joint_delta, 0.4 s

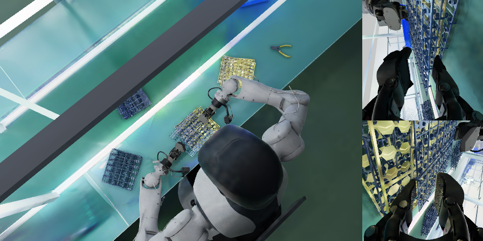R joints -69 -34 50 -94 -157 6 -65, 290 -143 67, -12 86 -50, -7 50 86, 26. L joints 79 -46 -41 -93 156 20 37, 261 38 52, 14 -97 -22, -3 22 -98, 27. Camera 194 101 1394, 13 -11 -99, -66 -75 0

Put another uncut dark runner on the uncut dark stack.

R512514486492512499504501 L499499501503500502500473
